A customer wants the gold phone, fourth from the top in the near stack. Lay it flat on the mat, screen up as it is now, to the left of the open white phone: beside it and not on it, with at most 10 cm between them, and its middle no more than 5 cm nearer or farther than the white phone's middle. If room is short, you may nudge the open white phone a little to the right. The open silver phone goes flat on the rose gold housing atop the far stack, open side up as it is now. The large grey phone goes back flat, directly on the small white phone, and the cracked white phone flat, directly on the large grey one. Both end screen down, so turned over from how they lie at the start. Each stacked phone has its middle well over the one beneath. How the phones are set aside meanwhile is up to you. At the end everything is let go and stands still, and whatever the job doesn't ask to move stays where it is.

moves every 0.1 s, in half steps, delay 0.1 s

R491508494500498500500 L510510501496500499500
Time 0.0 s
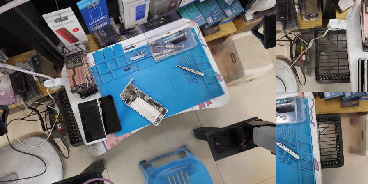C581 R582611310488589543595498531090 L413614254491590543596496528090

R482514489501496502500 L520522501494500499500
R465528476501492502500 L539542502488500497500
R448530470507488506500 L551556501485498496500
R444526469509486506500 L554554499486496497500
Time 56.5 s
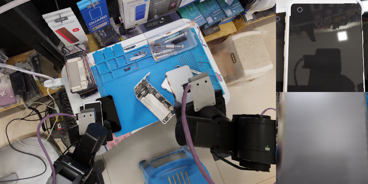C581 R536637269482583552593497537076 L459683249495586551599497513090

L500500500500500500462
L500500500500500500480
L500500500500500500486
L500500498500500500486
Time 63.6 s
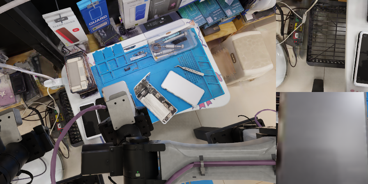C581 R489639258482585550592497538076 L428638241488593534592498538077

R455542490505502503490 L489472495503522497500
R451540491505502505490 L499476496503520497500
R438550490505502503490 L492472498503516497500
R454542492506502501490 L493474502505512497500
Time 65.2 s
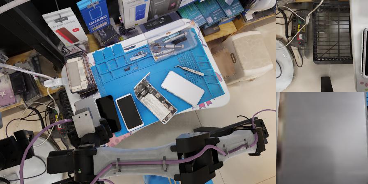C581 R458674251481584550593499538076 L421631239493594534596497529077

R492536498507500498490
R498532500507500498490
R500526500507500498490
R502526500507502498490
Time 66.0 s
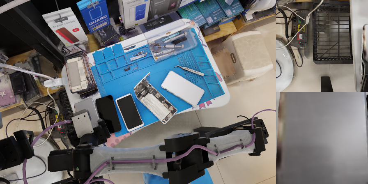C581 R456681250481584550593498538076 L421631239493594534596497529077

R508522502507500498490
R510518501505500495490
R512514501506500493490
R512514501506500493490
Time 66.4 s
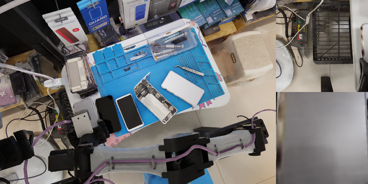C581 R455682250479584550593500538076 L421631239493594534595497529077

R512514501506500493490
R512514501506500493490
R512512501506500493490
R512510501505500495490
R510506502
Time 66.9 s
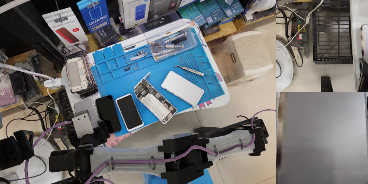C581 R455683250480584551593499538076 L421631239493594534595497529077

R507504504
R504502501
hold
hold
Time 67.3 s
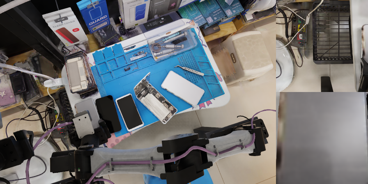C581 R456684250481583553592497538076 L421631239493594534595497529077

hold
hold
R500498498498500500515
R500496498498500500515
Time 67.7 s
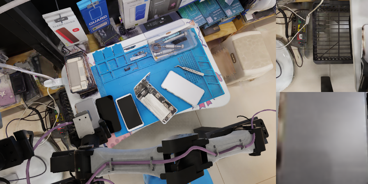C581 R456684250481582553593497538077 L421631239493594534595497529077

R498486500498500501512
R494478499
R488450497496500509500
R484424498496500515500
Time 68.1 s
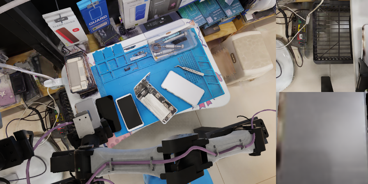C581 R456684250482582553593496538089 L421631239493594534595497530077

R486396498496498522500
R489372501495498528500
R518380509498492524500
R540402514501486519500
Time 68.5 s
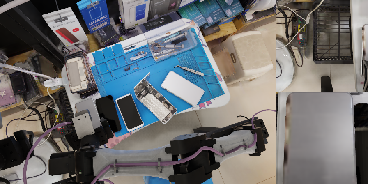C581 R457675250478582553593501538089 L421631239493594534595497530077

R540434514503486513500
R537454516503484513500
R539468518505482514500
R554474522505480512500
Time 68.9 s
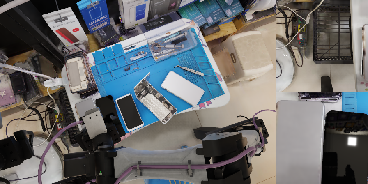C581 R466667251473581553590502543089 L421631239493594534595497530077

R550468521507480514500
R544466520506478518500
R543468519506478518500
R546474520506478516500
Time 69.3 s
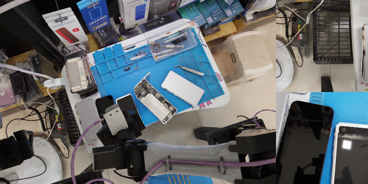C581 R484669255470579553586498551089 L421631239493594534595497530077

R547476518506478516500
R547478516506478516500
R547478518507476514500
R544478522507476514500
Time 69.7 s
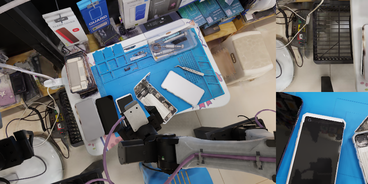C581 R496669258466578553582497558089 L421631239493594534595497530077

R542480521505476514500
R541484527503476513500
R537486532503474513500
R534486536503474511500
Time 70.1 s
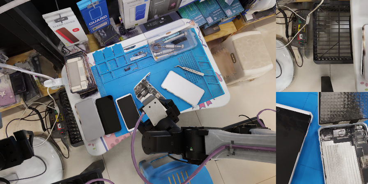C581 R509669263461575553577494564089 L421631239493594534595497530077

R532486535503472511500
R530486537505470512500
R529486539505468512500
R529486539505466512500
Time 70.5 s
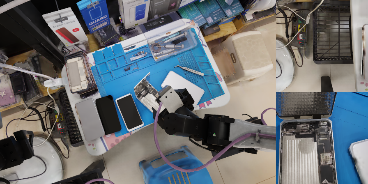C581 R523671272458574553572492569089 L421631239493594534595497530077

R527484538507464512500
R524484535507462512500
R502482517507466512500
R495480513507466512500
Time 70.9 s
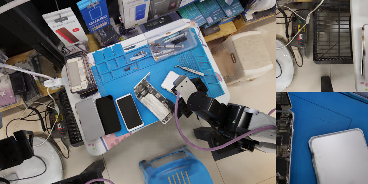C581 R534673280455573551569492572089 L421631239493594534595497530077

R493480513507466512500
R503480519507472512500
R498478516507472512500
R489478510507472512500
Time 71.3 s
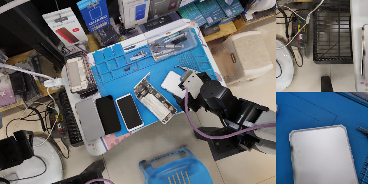C581 R540674285452573549563490577089 L421631239493594534595497530077

R486478507507474514500
R484478504509476515500
R482476506509478515500
R482472508509480515500
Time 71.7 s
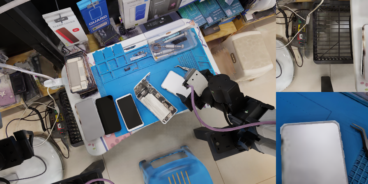C581 R543675286450573546559490580089 L421631239493594534595497530077

R482472512509480515500
R485474511509482513500
R480474507509482513500
R475474502507484512500
